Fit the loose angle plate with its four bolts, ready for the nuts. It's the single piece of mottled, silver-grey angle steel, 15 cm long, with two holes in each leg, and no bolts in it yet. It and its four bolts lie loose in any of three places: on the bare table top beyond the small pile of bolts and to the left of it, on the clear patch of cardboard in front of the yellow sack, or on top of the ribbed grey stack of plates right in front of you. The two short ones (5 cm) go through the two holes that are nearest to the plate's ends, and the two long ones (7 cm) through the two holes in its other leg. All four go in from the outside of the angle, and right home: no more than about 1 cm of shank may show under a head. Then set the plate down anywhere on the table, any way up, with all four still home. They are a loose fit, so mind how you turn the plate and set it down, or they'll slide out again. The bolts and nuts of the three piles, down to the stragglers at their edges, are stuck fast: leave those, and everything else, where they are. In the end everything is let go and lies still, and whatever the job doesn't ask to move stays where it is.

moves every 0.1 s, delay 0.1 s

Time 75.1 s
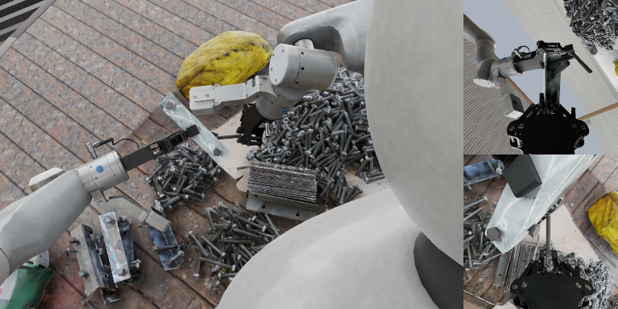C556 R499661370467592521490474596014e594573359 L481641359587492549474576559002e413603261

R488475520506482496490
R489476520506483496490
R489476519506483497490
R490477518505483497490
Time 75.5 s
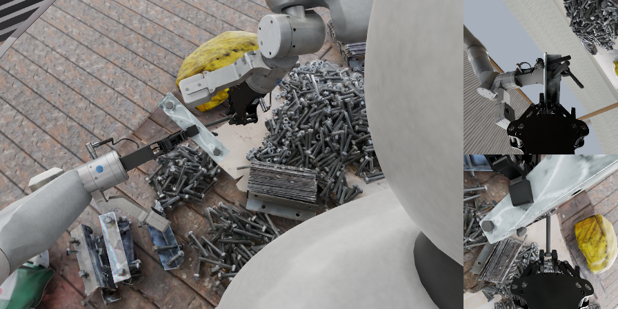C556 R494653376467593518463470588014e588561355 L481641359587492549474576559002e413603261

R490477518505483497490
R494485512504490498490
R495486510503492498490
R495487509502490498490
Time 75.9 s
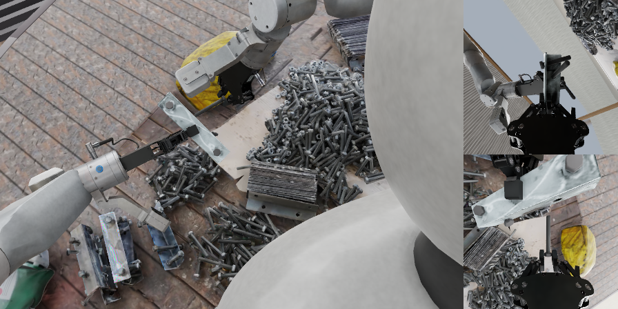C556 R491646381467593516445467577014e584555353 L481641359587492549474576559002e413603261

R494485511503491499490e496498498
R496489508503494499490
R494491503502494500490
R494493501501493499490
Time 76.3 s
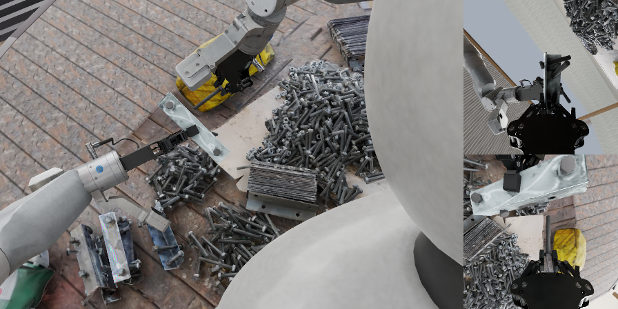C556 R489642384467593515436466569014e582554352 L481641359587492549474576559002e413603261

R494493502501494499490
R495493502502495499490
R495493502502495499490
R495493502502495499490
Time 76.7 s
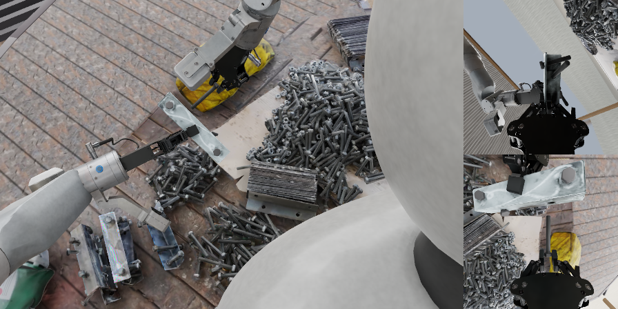C556 R487640384467594513429466562014e580554351 L481641359587492549474576559002e413603261

R496495502501496500490
R498496501
R500498501
hold
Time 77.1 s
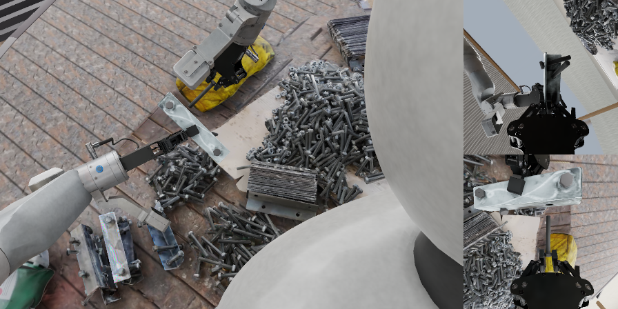C556 R486639385467594513426466559014e579553351 L481641359587492549474576559002e413603261

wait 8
R500493496501500499490
R500486492502500498490
R498482490
R497483489501500498490
